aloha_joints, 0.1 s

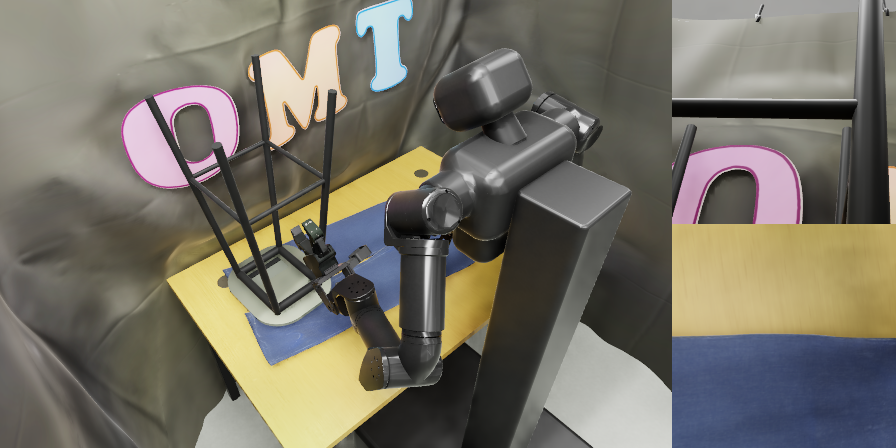R joints -8 -27 68 -123 12 73 32, 213 25 67, 7 40 -91, 99 -16 0, 44. L joints 34 29 -9 -115 -66 23 60, 348 302 379, 71 4 70, 70 5 -71, 74. Camera -491 762 1208, 62 -42 -66, -61 -79 -7
[0.599, 0.501, -0.156, -2.005, -1.150, 0.394, 1.046, 0.69, -0.132, -0.463, 1.182, -2.145, 0.213, 1.268, 0.565, 0.41]

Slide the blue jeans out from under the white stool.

[0.551, 0.509, -0.154, -2.028, -1.152, 0.402, 0.991, 0.68, -0.115, -0.456, 1.171, -2.070, 0.206, 1.202, 0.547, 0.40]
